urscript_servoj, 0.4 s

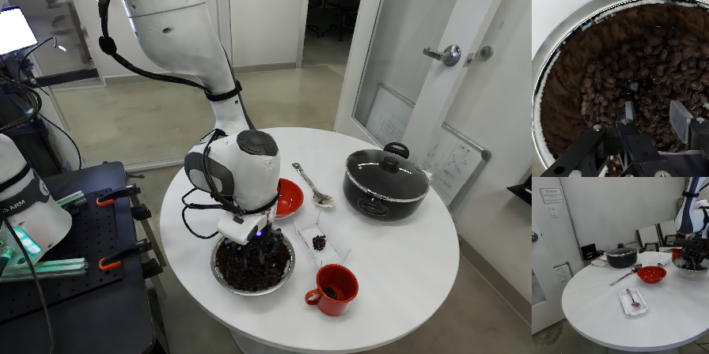R joints -9 38 -12 -134 31 168 54, 428 -207 53, -2 1 -100, 98 -21 -2, 38. Camera 260 -578 658, 36 68 -64, 90 -44 3
servoj([-0.1521, 0.6566, -0.2039, -2.3306, 0.5399, 2.9350, 0.9433])
rq_move(145)

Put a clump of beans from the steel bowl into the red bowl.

servoj([-0.1957, 0.7209, -0.1540, -2.2948, 0.5656, 2.9972, 0.9208])
rq_move(146)
